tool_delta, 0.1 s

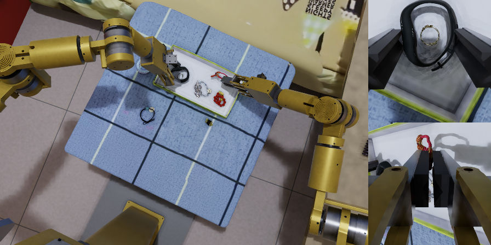R 147 988 284, -51 76 40, 63 65 -42, 3. L -21 1023 322, 36 93 0, 2 0 -100, 49. Camera 1057, 0 99 15, 100 0 0

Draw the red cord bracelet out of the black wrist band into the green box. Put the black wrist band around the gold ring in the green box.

R497512514499499501497 L500500500500500500495
